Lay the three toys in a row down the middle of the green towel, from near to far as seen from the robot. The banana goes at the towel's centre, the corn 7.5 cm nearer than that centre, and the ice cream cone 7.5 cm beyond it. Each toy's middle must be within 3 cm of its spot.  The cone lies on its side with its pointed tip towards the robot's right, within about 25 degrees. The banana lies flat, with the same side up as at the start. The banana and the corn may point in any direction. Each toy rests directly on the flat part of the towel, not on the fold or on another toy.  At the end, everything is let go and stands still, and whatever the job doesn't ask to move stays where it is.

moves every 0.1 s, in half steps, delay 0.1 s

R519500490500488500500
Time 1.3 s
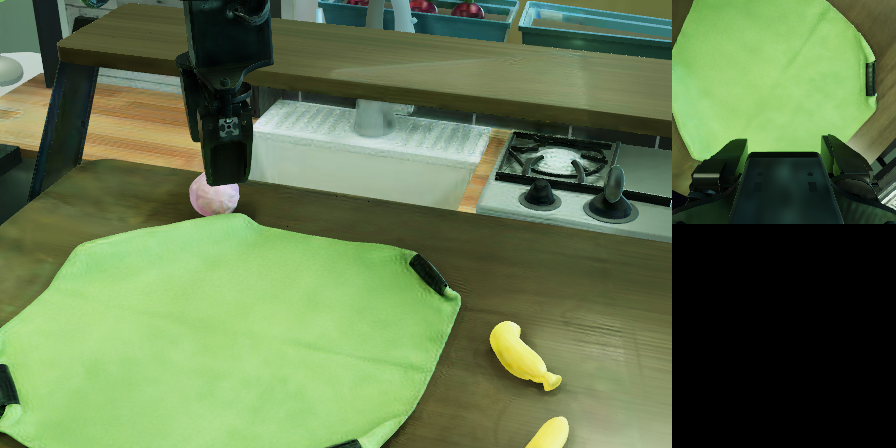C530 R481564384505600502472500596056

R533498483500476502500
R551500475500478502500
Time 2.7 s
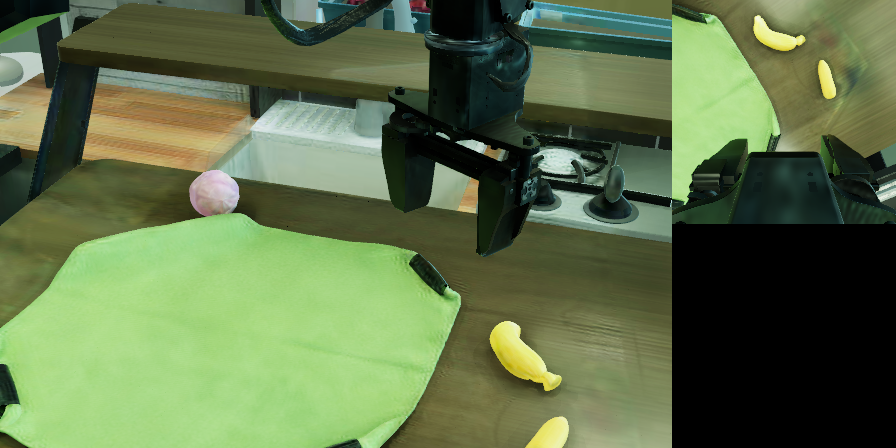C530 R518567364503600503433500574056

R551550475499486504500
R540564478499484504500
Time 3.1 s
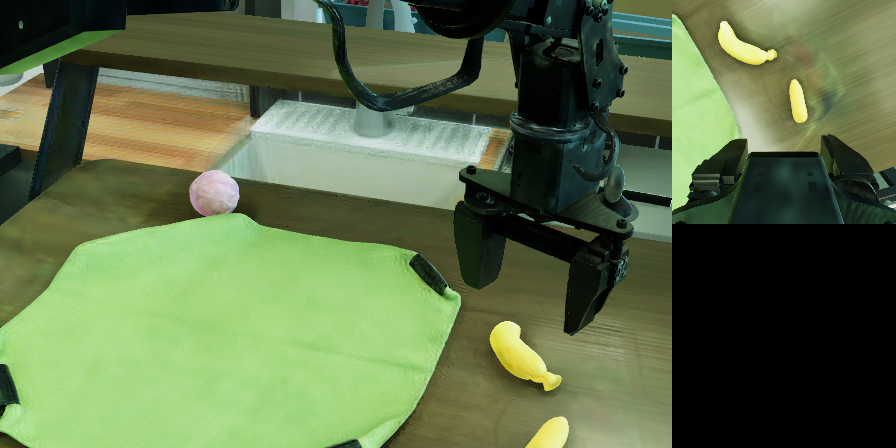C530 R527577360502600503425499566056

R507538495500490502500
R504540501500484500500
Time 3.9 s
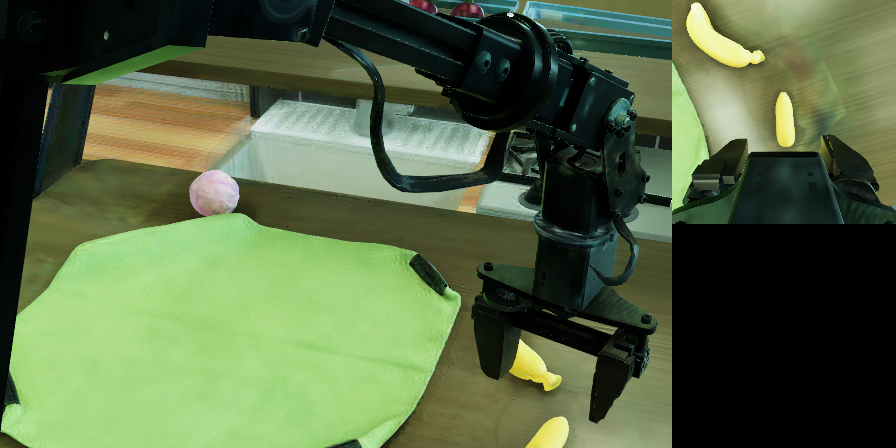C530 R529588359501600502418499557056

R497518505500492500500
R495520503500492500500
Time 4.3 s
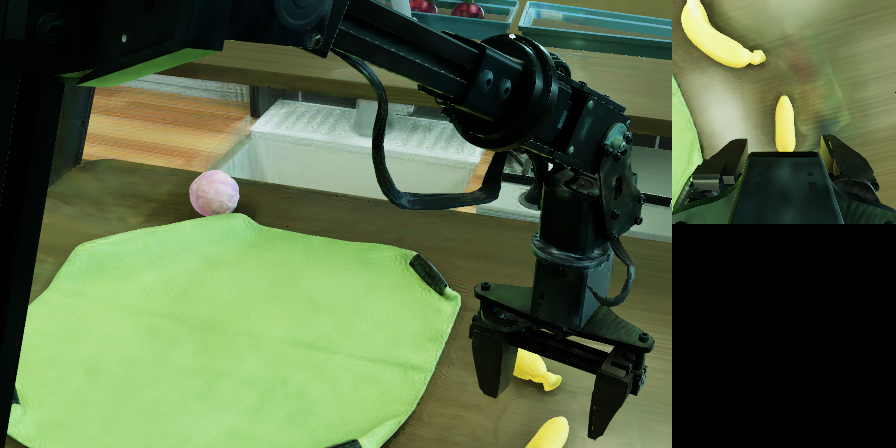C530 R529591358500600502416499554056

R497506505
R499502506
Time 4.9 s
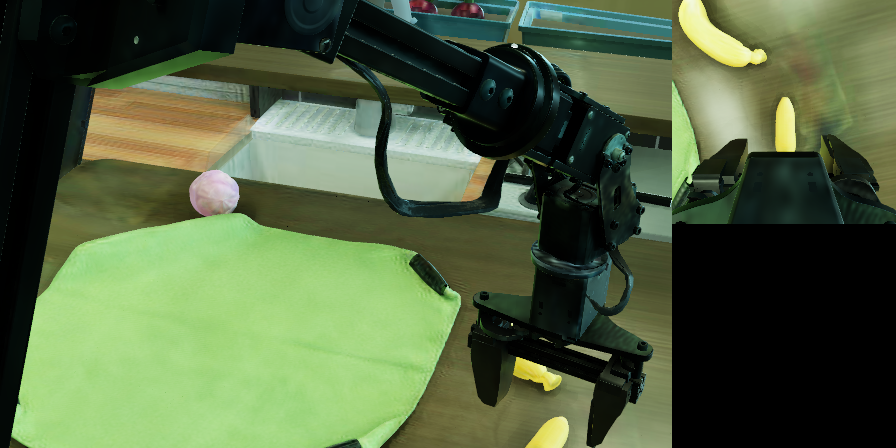C530 R529592358500600502415499553056

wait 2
R500510498
R503518497
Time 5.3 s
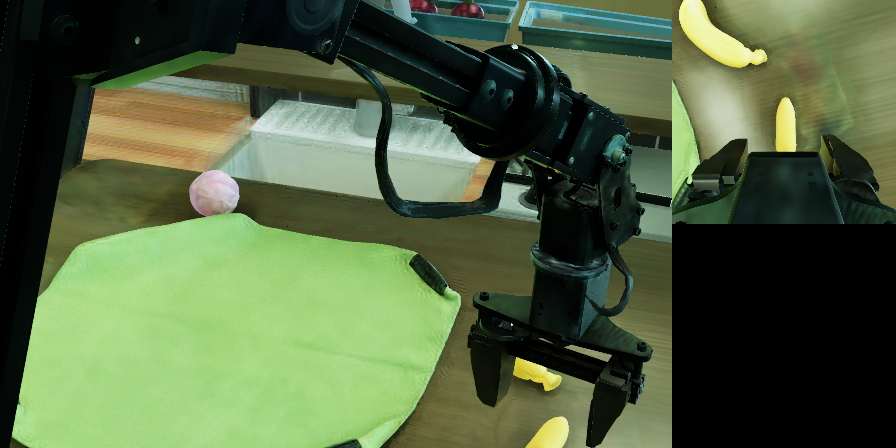C530 R529592359501600503415499553056

R501522494
R501520496
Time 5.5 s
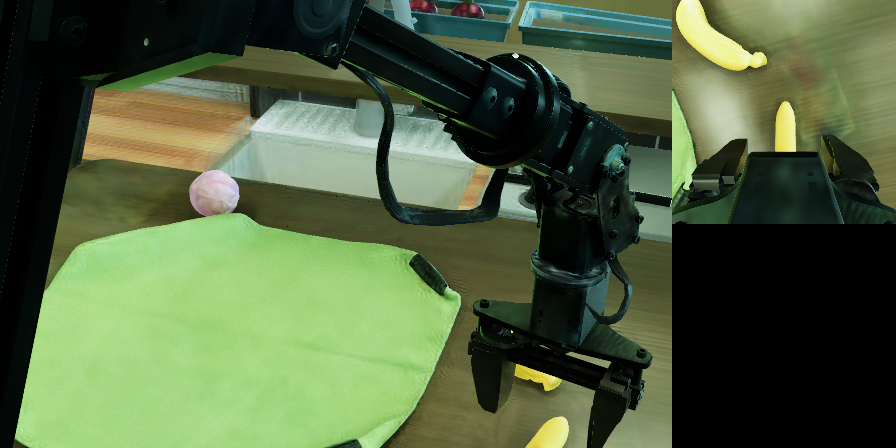C530 R529595359501600503415499553056

R501516496
R501516496
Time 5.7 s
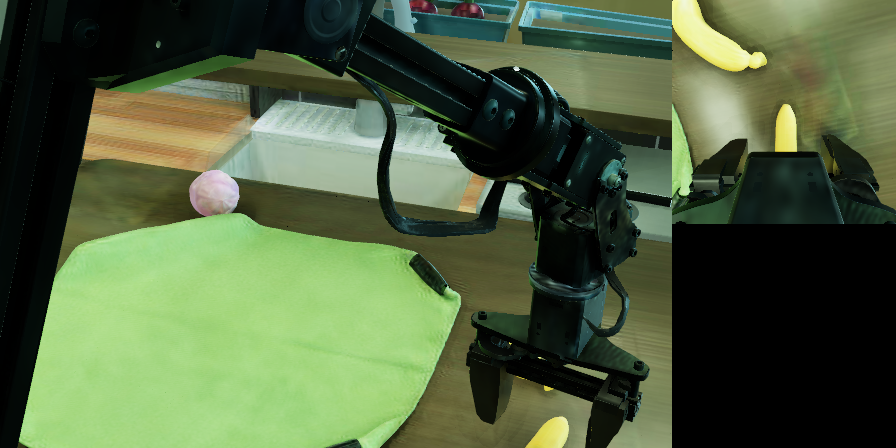C530 R529596359500600503415499552056

R499518496
R499514496
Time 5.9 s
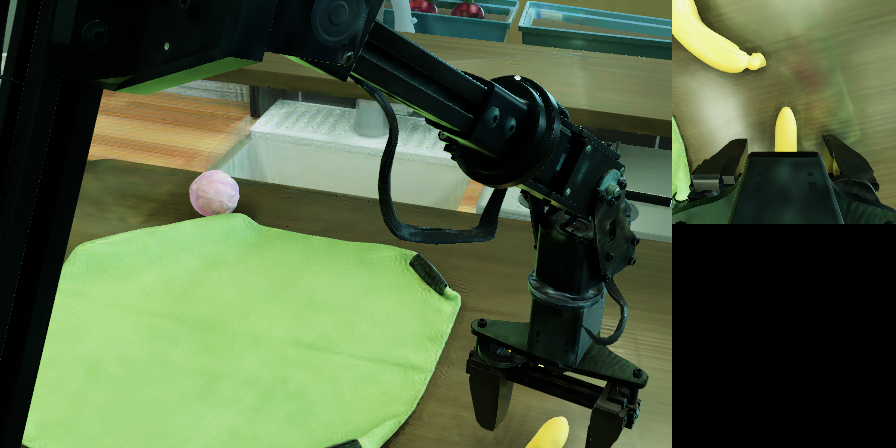C530 R529598359501600503415499552056

R499508496
hold
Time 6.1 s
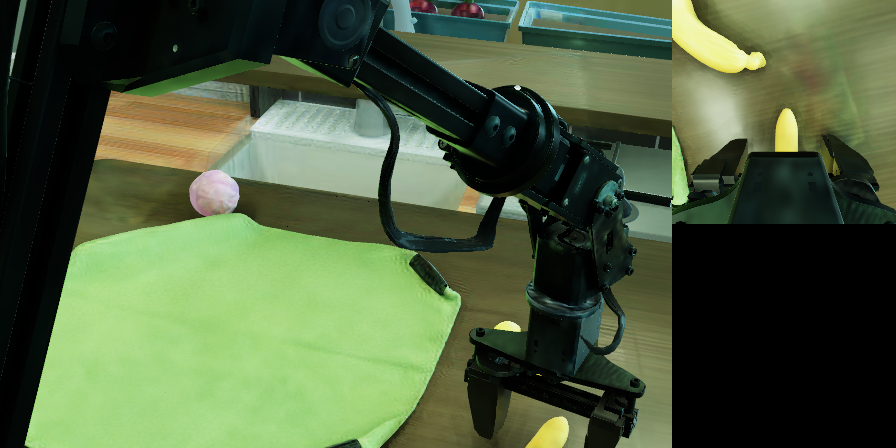C530 R529598359500600502415499552056

hold
hold
R502502498500500500460
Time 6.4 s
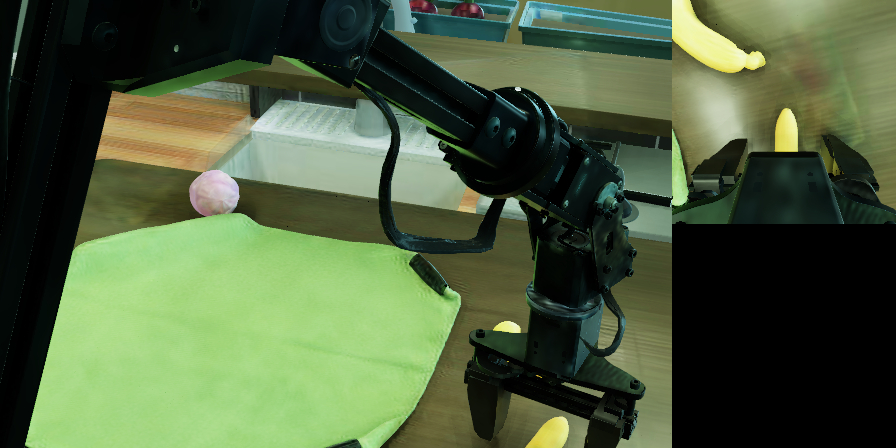C530 R529598359500600502415499552056

R500500498500500500460
R500500500500500500460
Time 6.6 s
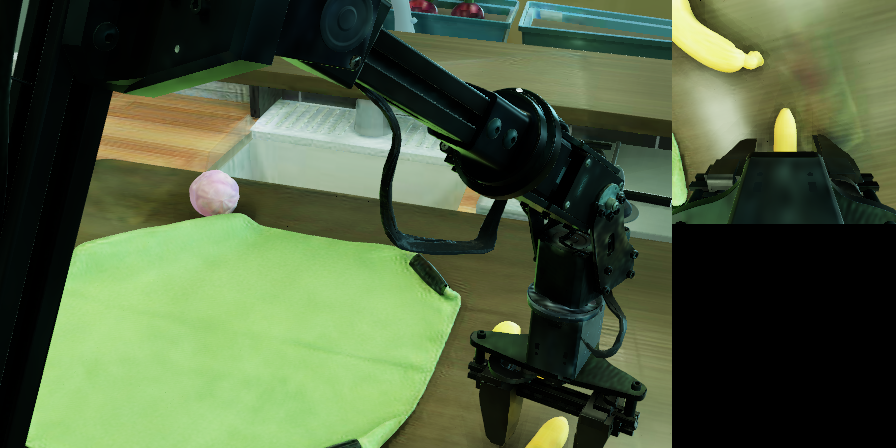C530 R529599358500600502415499552023

R502500500500500500477
R500500502500500500484
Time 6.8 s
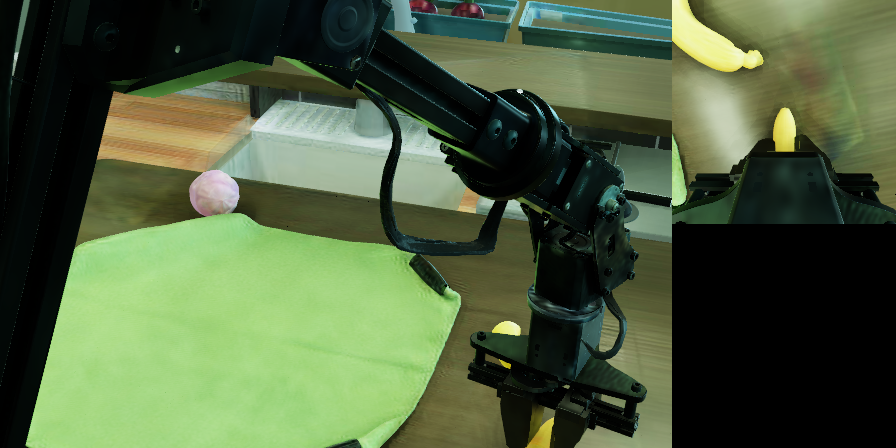C530 R529599358500600502415499552017

R500500500500500500484
R500500500500500500484
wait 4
R498472500
R496446501
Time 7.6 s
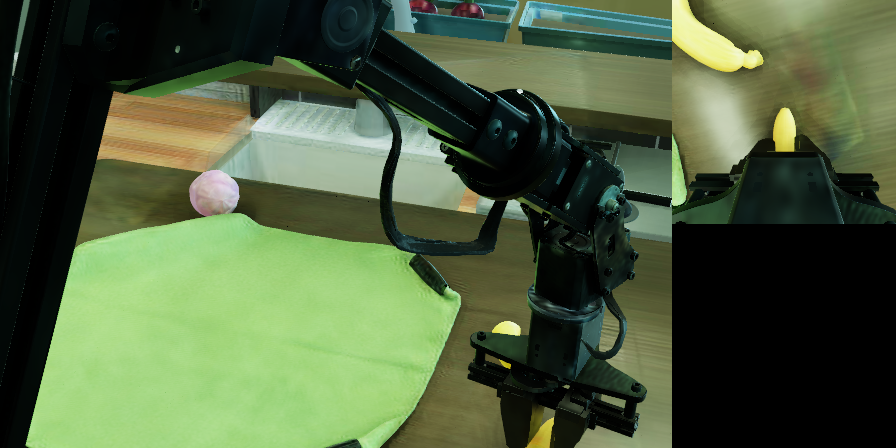C530 R529599358500600502415499552017

R472444508
R449446517
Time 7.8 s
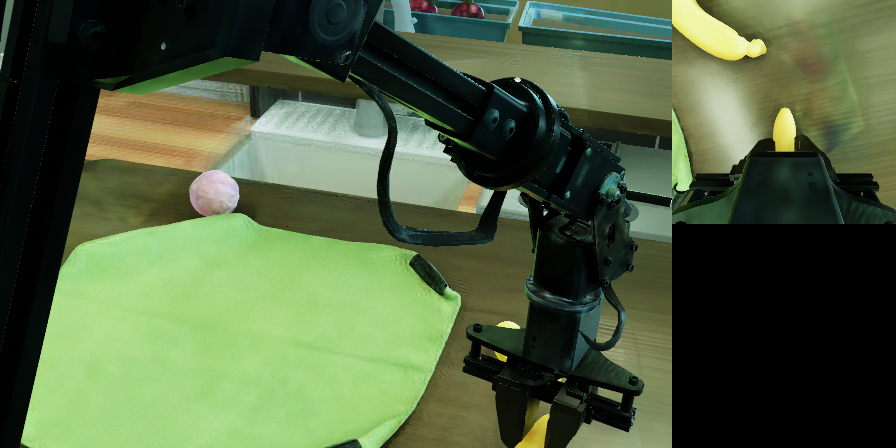C530 R528594357499600501415498553017

R443456516
R430474521
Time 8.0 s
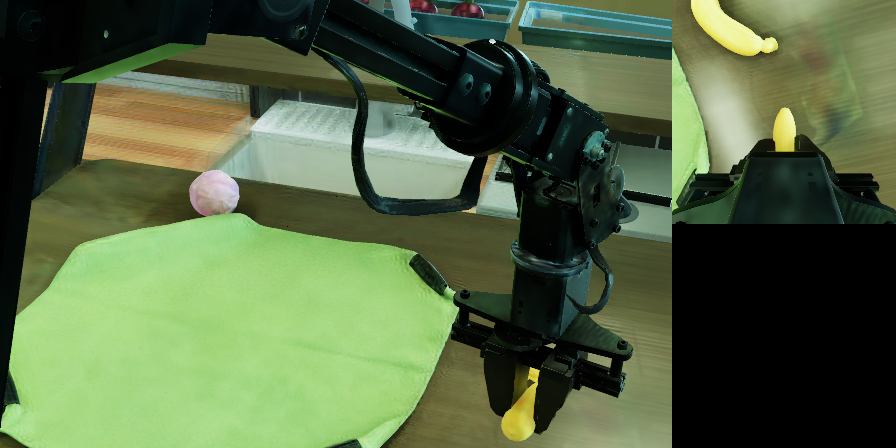C530 R523590359500600502415499553017

R423486522
R417490524
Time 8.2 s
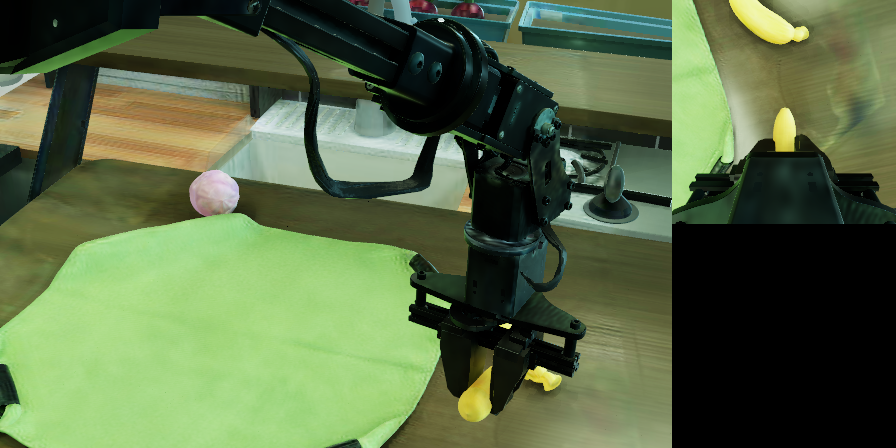C530 R516589360499600501416499554017

R443490518
R443492518
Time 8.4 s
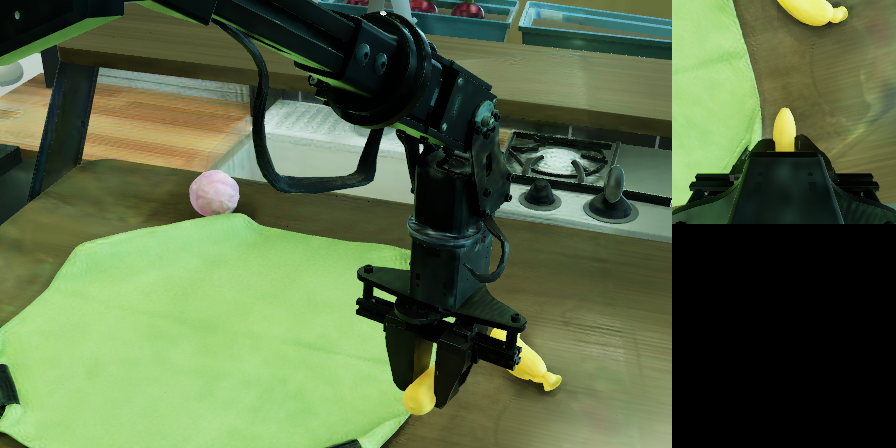C530 R510589361499600500415499552017

R434494518
R419494521
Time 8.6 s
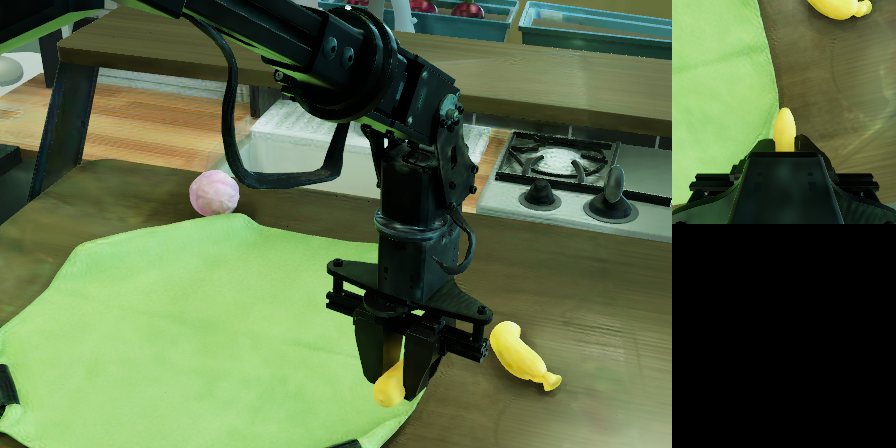C530 R505589362499600500416499554017

R445492518503496497490
R443494516502496498490
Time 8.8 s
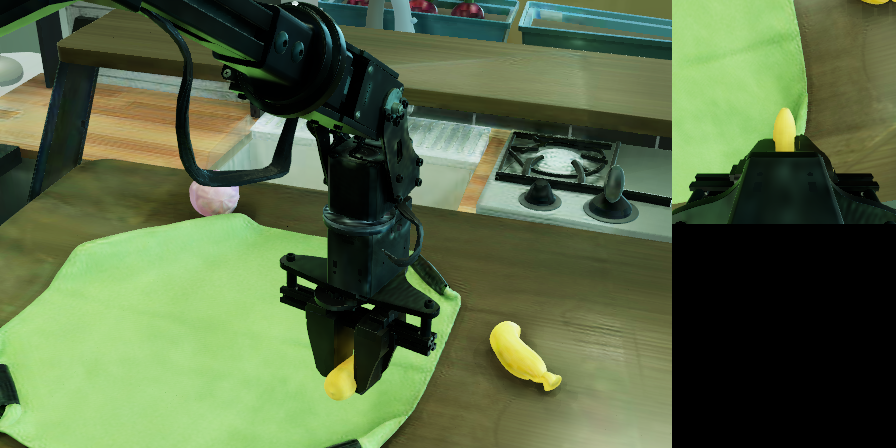C530 R499589364499600501415499553017

R432494518
R419494521
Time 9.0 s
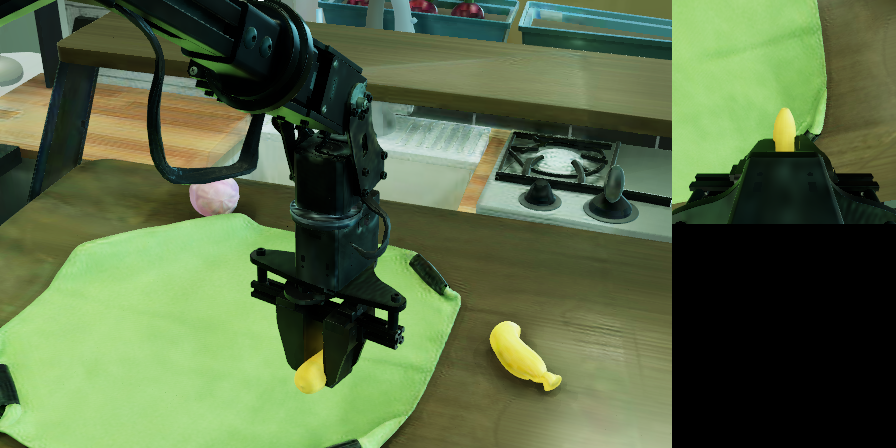C530 R494589365499600500416499555017

R444494514502494498490
R442498514502494498490
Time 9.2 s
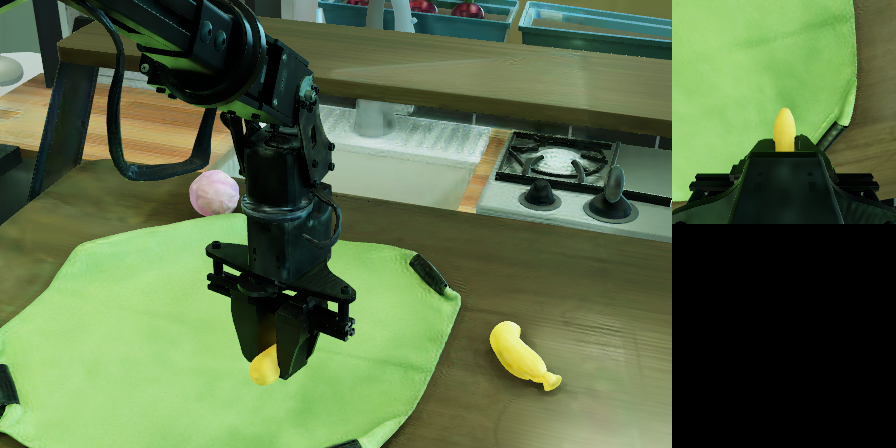C530 R488589367500600501415499553017

R433502516
R427504516
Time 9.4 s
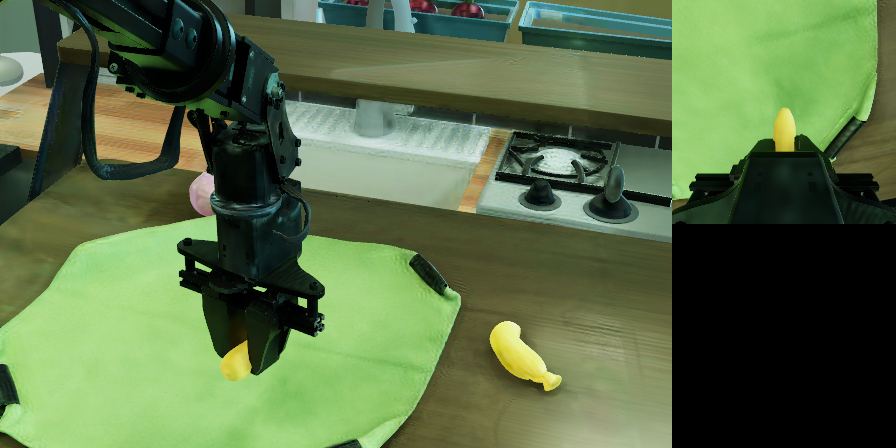C530 R483589368500600501416499555017

R446502511502494500490
R462514506500494500490
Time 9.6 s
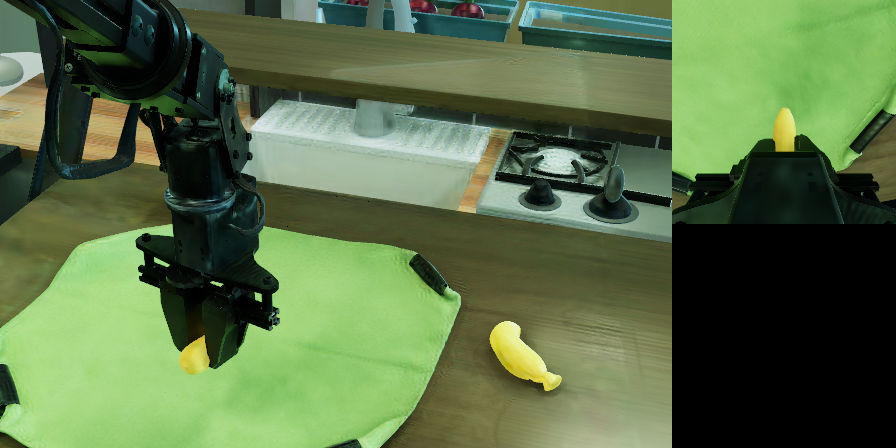C530 R478589369500600502415499553017

R472524504
R475526503
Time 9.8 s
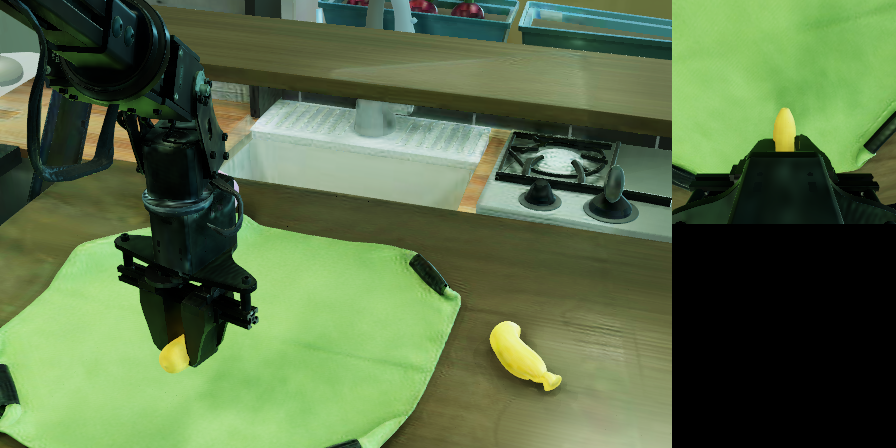C530 R476591370500600504415498553017

R479524501
R484518500
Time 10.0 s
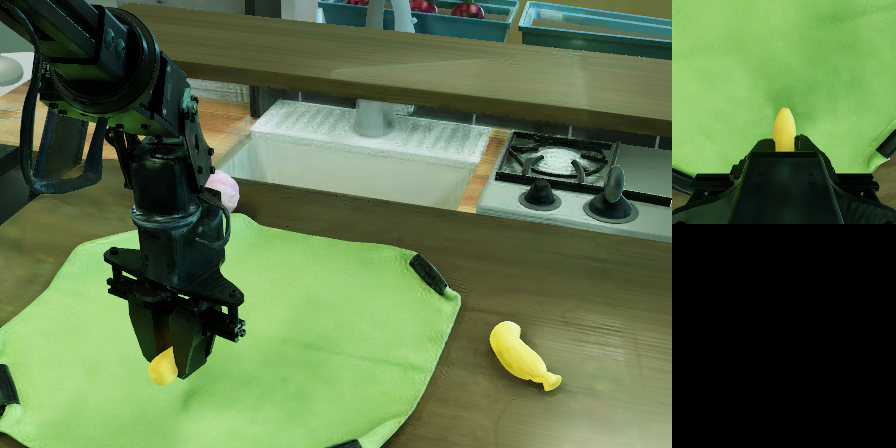C530 R474593371500600503415499552017

R490516500
R494516501
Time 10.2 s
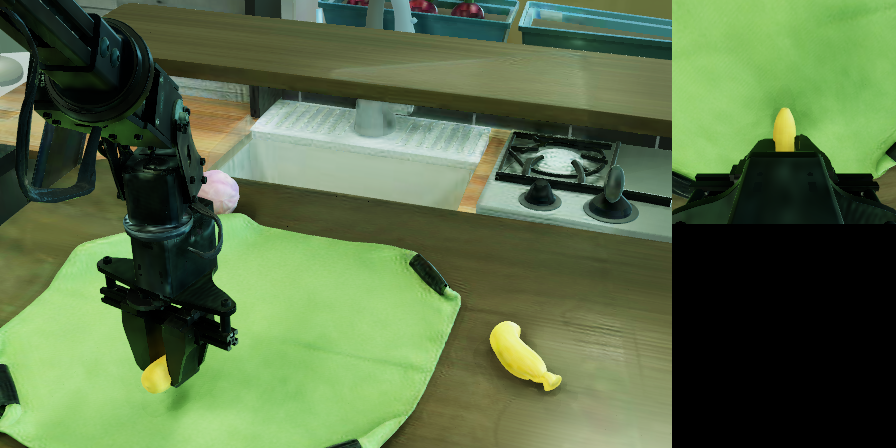C530 R474595371500600503414499552017

R494516499
R495516497
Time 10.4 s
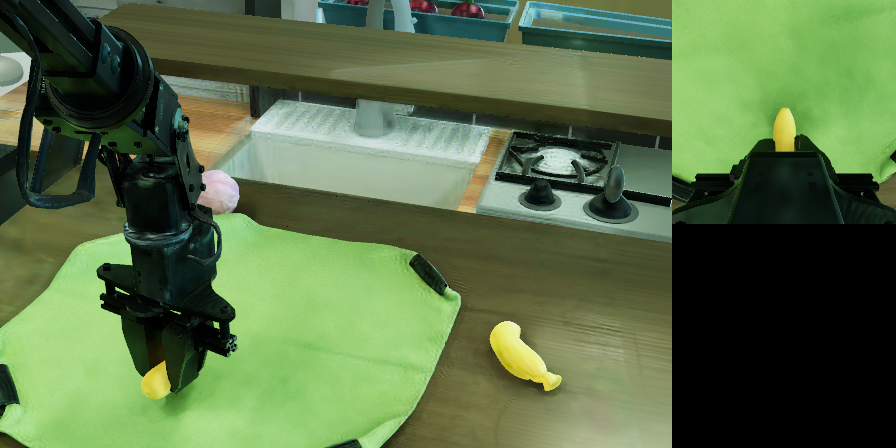C530 R474596371500600503414499552017

R496516499
R496510499
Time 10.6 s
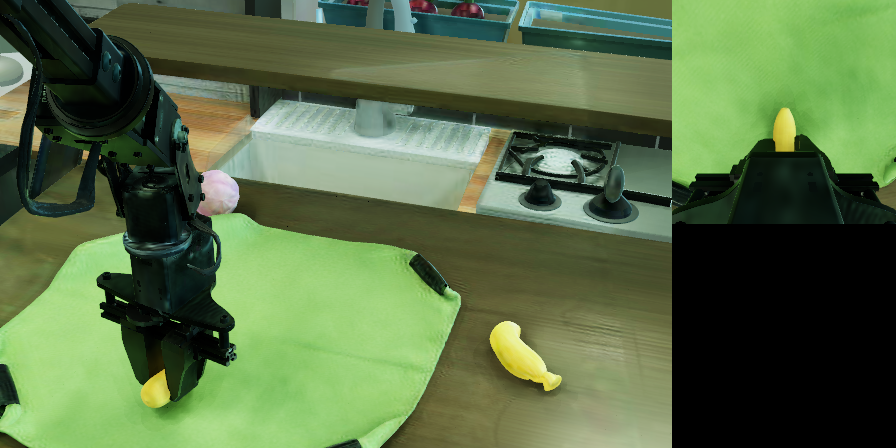C530 R473598371500600503414499552017

R496504499
R496502499
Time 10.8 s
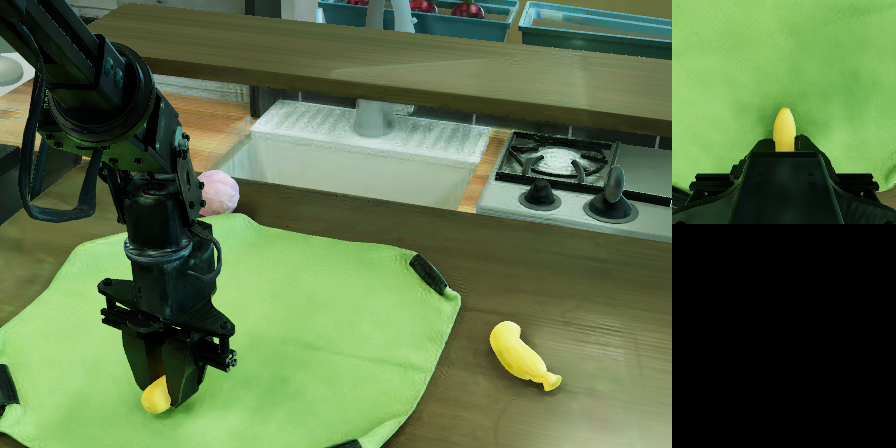C530 R473598371500600503414499552017

R496500499
R496500499
R496500499
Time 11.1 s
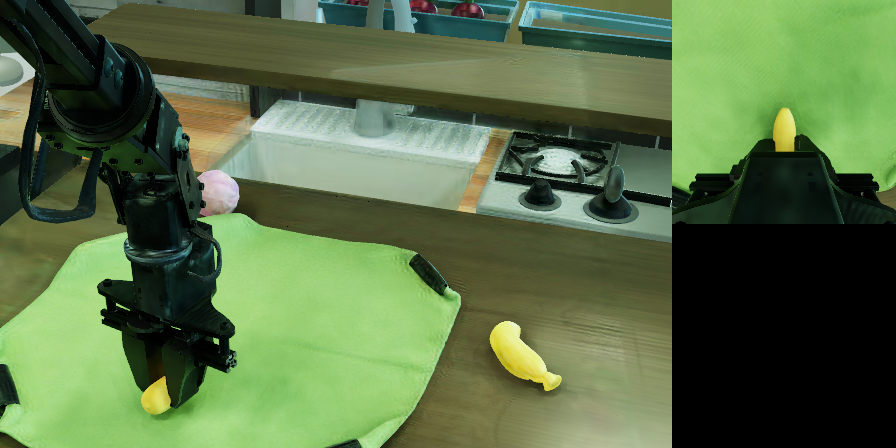C530 R473598371500600503415499552017

hold
hold
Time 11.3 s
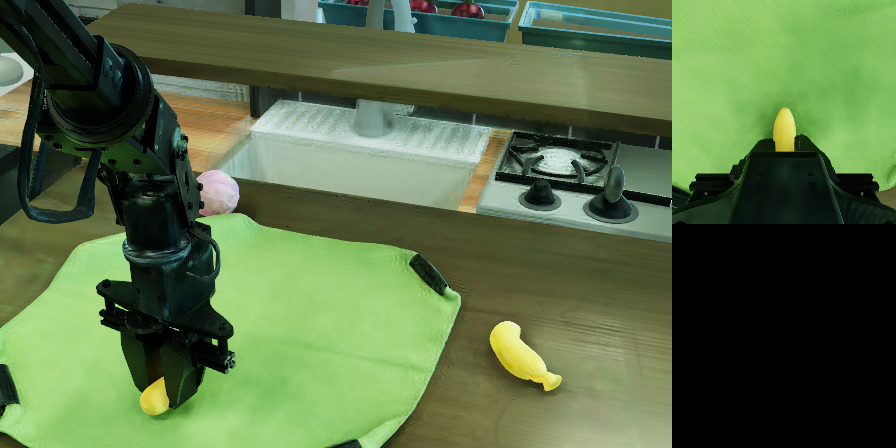C530 R473598371500600503415499552017

hold
hold
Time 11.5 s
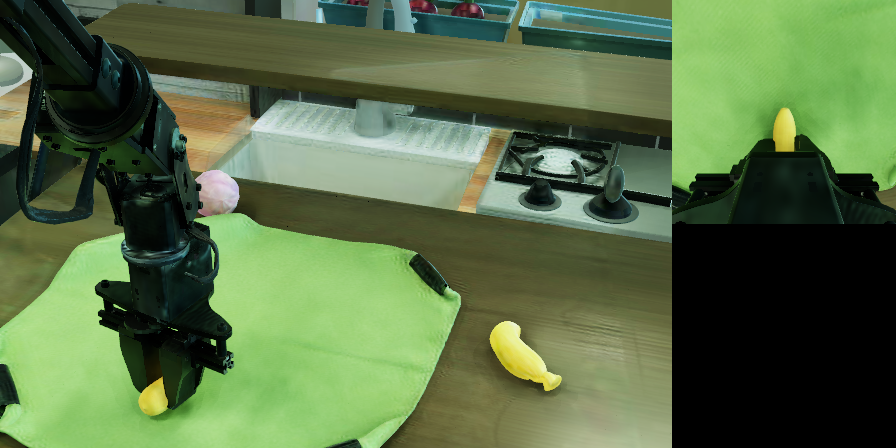C530 R473598371500600502415499552017

R500500500500500500540
R500500500500500500540
R500500500500500500531
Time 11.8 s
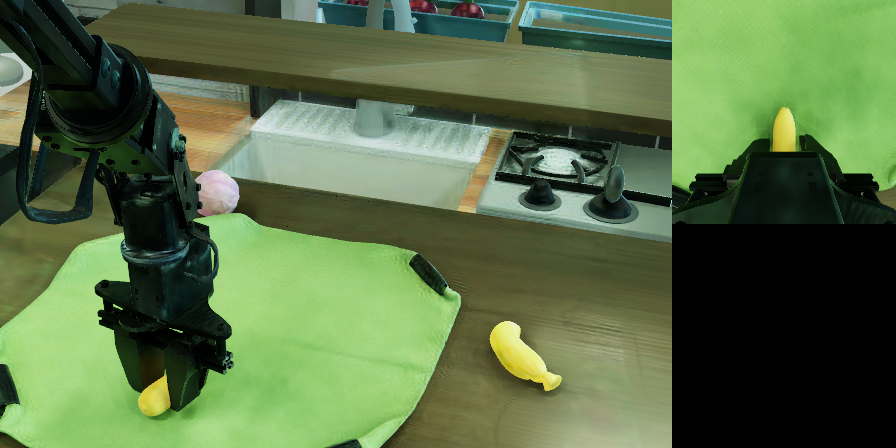C530 R473598371500600503415499552044

R500500500500500500511
R500474500500498500500
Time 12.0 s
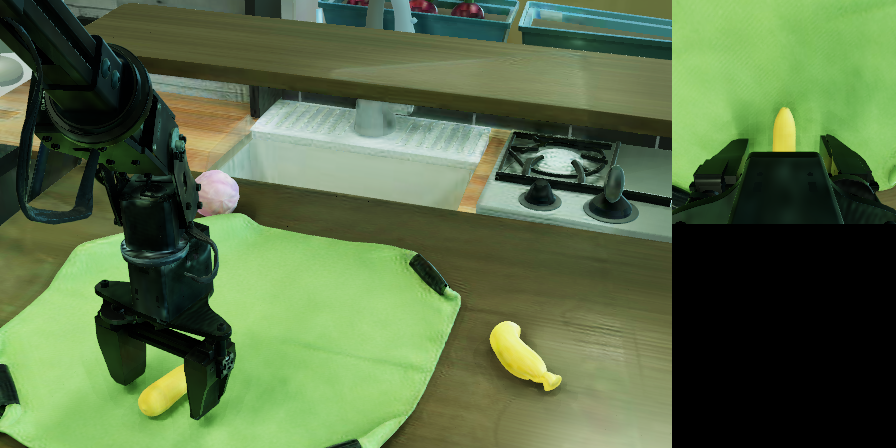C530 R473598371500600503415499552055

R502450500500494500500
R527430508502480500500
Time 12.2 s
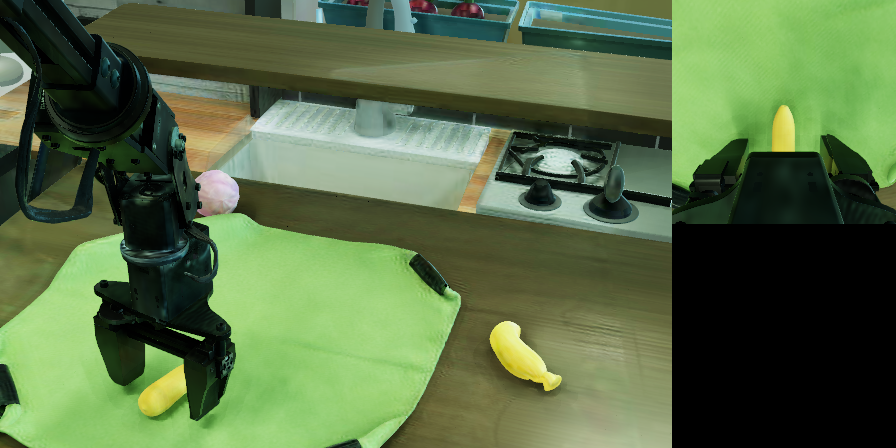C530 R473596369500600499415500552055

R554416516506468499500
R572438518506472499500
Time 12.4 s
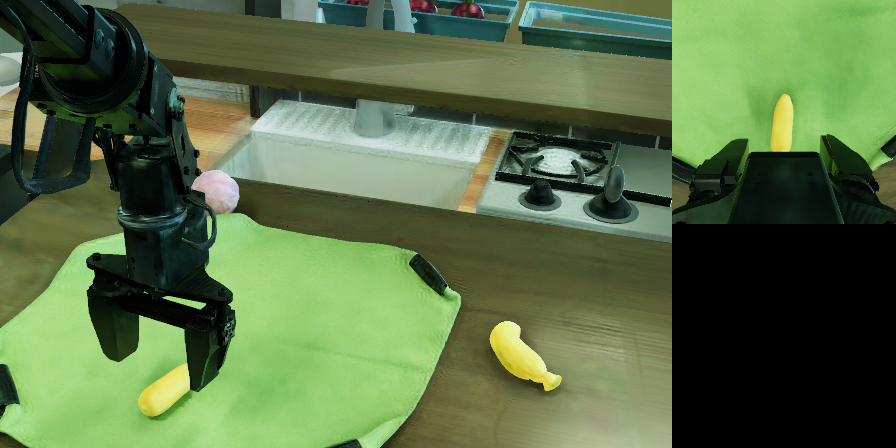C530 R475589371499600500408499538055

R585464515504480499500
R586478511502482498500
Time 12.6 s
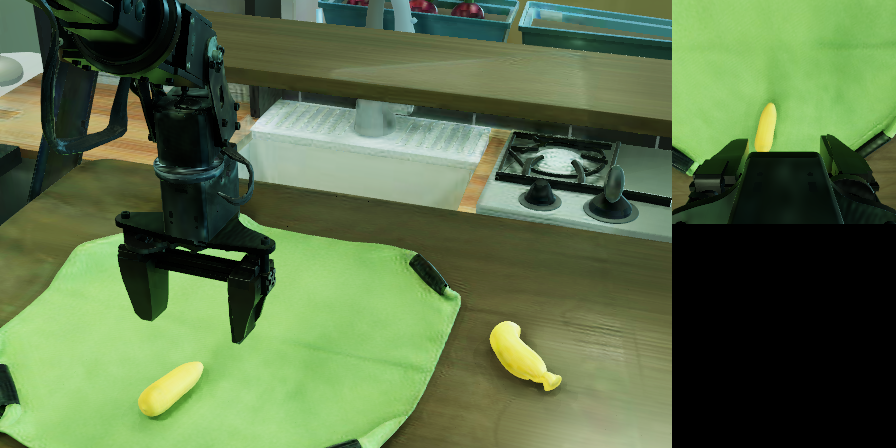C530 R482584373499600503405498530055

R588488510500482498500
R588498508498482500500
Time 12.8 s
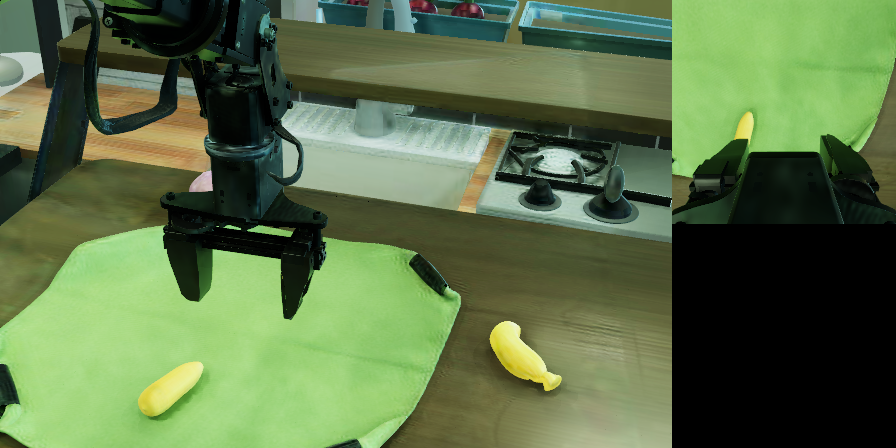C530 R489583374499600504402499522055

R587502507498482500500
R588502508498482500500
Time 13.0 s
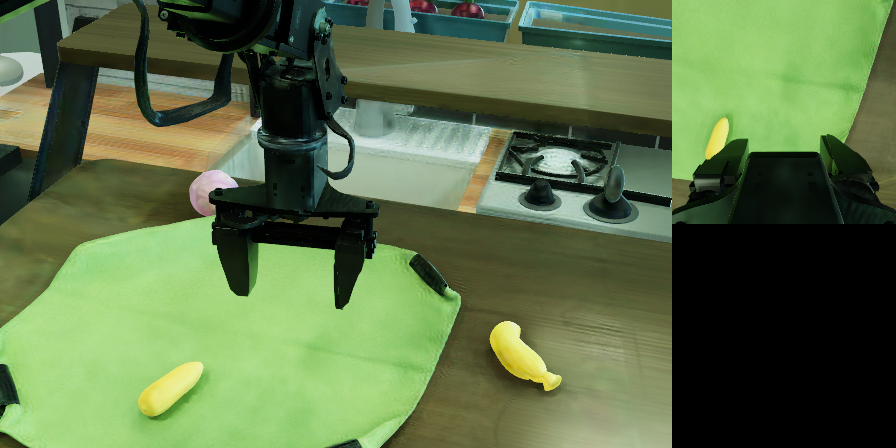C530 R496583376499600504401499514055

R587502505498480500500
R587502505498482500500
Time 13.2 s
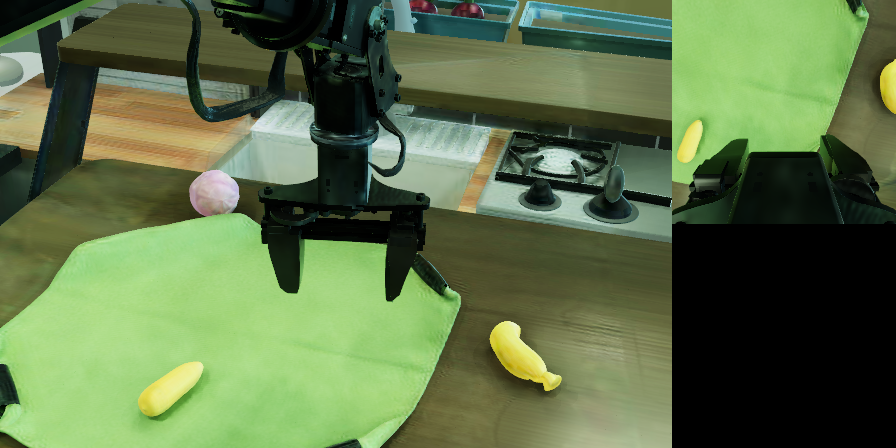C530 R504582377499600504400499505055

R585504503496482499500
R587504505498478500500
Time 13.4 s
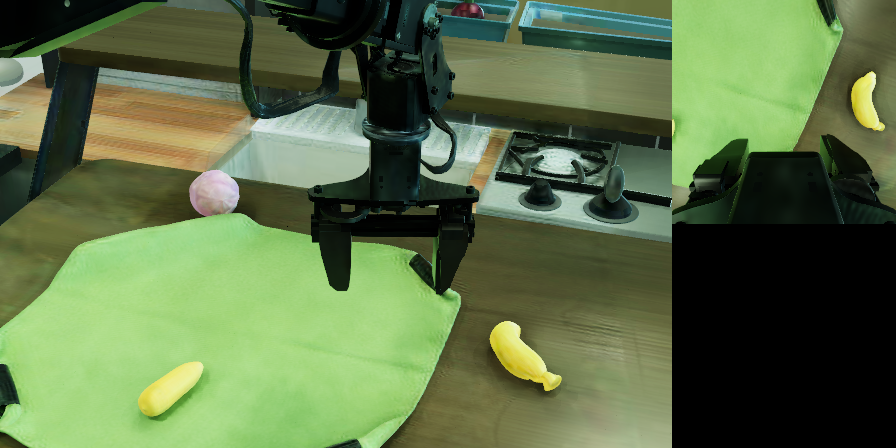C530 R511582379499600504400499498055

R579506503498480500500
R554504498498492500500
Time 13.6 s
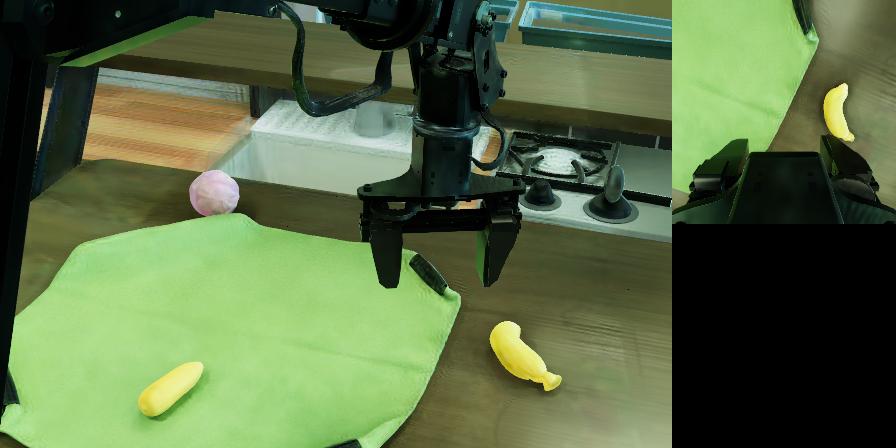C530 R518582380499600504401499489055

R542514495496490499500
R539518499496482499500
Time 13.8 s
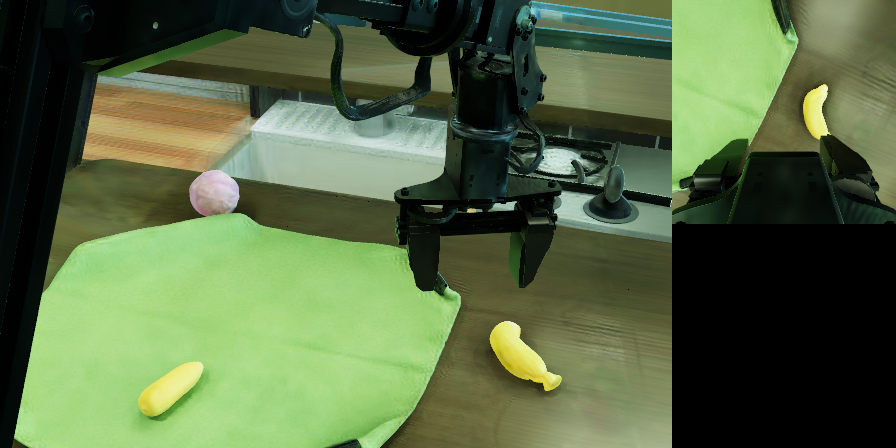C530 R521583380499600504401499486055

R537520500498482500500
R533518497498486500500
